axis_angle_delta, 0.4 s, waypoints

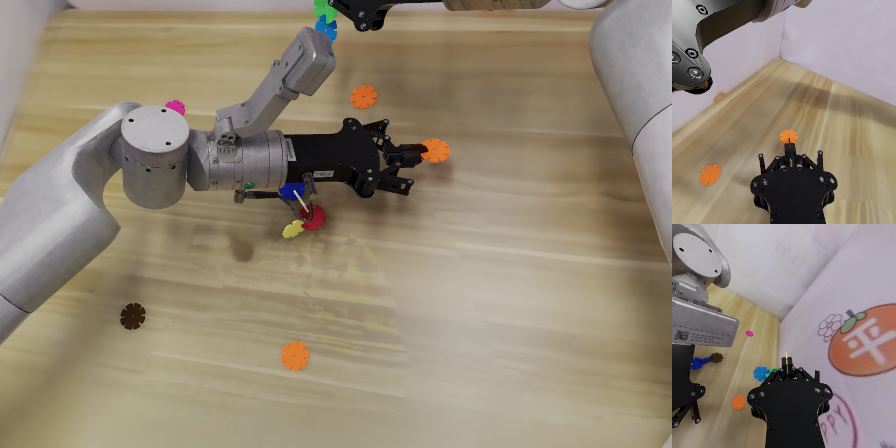R 562 -46 205, 23 95 -23, 80 -5 60, 1. L 436 -118 77, 23 -84 -50, -90 -37 21, 1. Camera 142 -219 713, 32 25 -92, 8 -97 -23

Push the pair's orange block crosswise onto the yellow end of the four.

right position: -1.3 5.4 -2.3; rotation: 0.14 -0.97 0.20 7.2; gripper: 0.0
left position: -0.3 8.1 2.7; rotation: -0.45 0.65 0.61 26.9; gripper: 0.0
